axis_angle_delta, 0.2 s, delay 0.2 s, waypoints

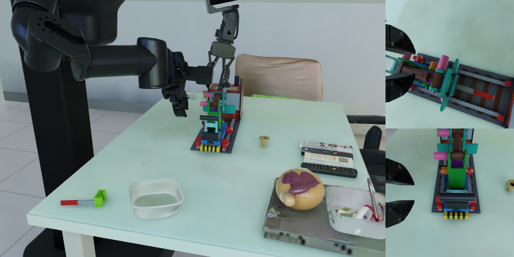R 296 -27 164, 2 59 -81, 6 -81 -58, 24. L 365 125 215, -19 -12 -97, 92 31 -22, 32. Camera 648 -1114 556, -26 89 -37, 96 28 0

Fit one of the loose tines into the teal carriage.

right position: -2.4 -5.9 -1.5; rotation: -0.96 -0.20 0.17 3.2; gripper: 2.5
left position: -0.9 -0.6 0.1; rotation: 0.10 0.45 0.89 11.3; gripper: 3.3
